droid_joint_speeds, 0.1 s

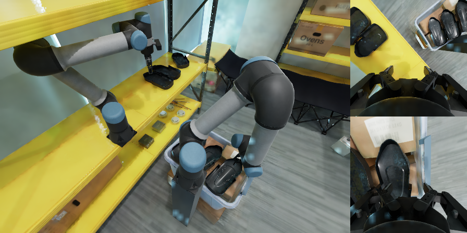R joints -238 -57 140 -162 -99 -41, 260 -480 -123, -23 8 -97, -27 -96 -1, 85. L joints -204 -117 115 -89 -89 19, 333 250 319, 2 1 -100, -68 -73 -2, 85. Camera -351 -385 848, 58 38 -72, 54 -84 0

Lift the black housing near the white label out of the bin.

[-0.01, -0.01, 0.02, -0.01, 0.00, 0.00, 0.00, 0.00, 0.00, 0.00, 0.00, 0.00, 0.00, 0.00]
